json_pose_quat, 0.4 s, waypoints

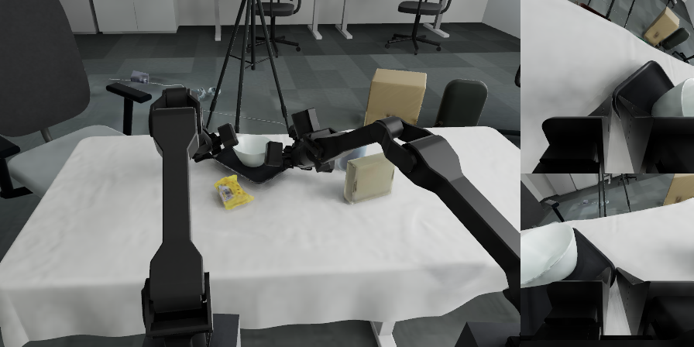R 606 76 37, 76 26 -60, 16 -96 -22, 7. L 626 302 36, 62 -20 -75, 16 -91 38, 6. Camera -318 136 612, 83 2 -56, 3 -100 1
{"right": {"position": [0.606, 0.076, 0.037], "rotation": [0.133, -0.894, -0.026, -0.427], "gripper": 0.007}, "left": {"position": [0.626, 0.302, 0.036], "rotation": [0.157, 0.926, 0.139, 0.314], "gripper": 0.006}}

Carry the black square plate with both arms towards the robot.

{"right": {"position": [0.593, 0.061, 0.140], "rotation": [0.132, -0.893, -0.027, -0.429], "gripper": 0.000}, "left": {"position": [0.611, 0.288, 0.139], "rotation": [0.158, 0.926, 0.140, 0.313], "gripper": 0.000}}
